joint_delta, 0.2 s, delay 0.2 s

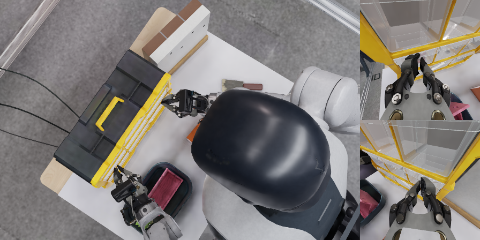R joints -111 -71 72 -105 -85 -6 -8, 358 -92 187, 86 47 -17, 48 -88 -1, 0. L joints 98 -49 -49 -102 60 19 22, 363 161 186, 92 -36 -17, -36 -93 0, 0. Camera 163 116 1601, 8 -13 -99, -85 -53 0

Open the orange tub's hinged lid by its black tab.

R365513520443603473471540 L528617519407533446438500
